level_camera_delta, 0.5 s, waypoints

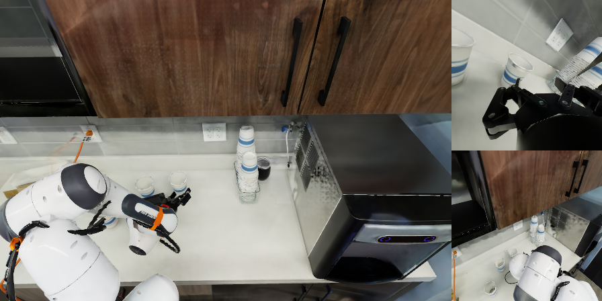R -209 927 701, 32 20 92, 83 -53 -18, 89. Camera 1043, 0 69 72, 100 1 0

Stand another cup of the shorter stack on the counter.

R605440486470504381499
